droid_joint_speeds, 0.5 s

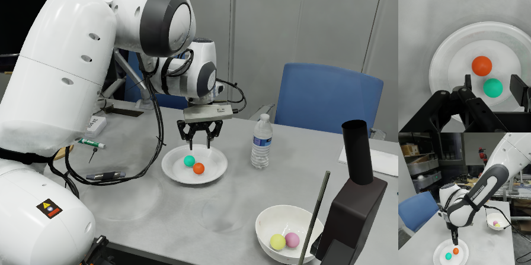R joints -2 37 12 -104 -11 141 -26, 643 105 125, 0 1 -100, -67 74 1, 52. Camera -172 -401 780, 72 45 -53, 53 -85 0

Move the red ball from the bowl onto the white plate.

done
